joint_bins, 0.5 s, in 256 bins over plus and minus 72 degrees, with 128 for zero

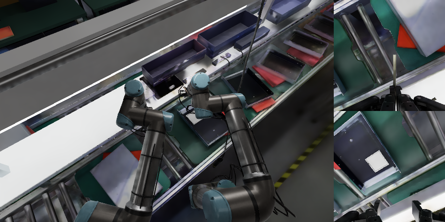R joints 60 -100 97 -111 -92 5, 507 -448 421, 35 -24 -91, 57 82 0, 55. L joints 40 -62 46 -81 -87 -22, 570 -149 402, 12 -6 -99, 46 89 0, 4. Camera 99 38 1269, 41 -32 -86, -61 -79 0

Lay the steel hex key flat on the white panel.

128 128 128 128 128 128 161 131 96 180 108 128 131 1
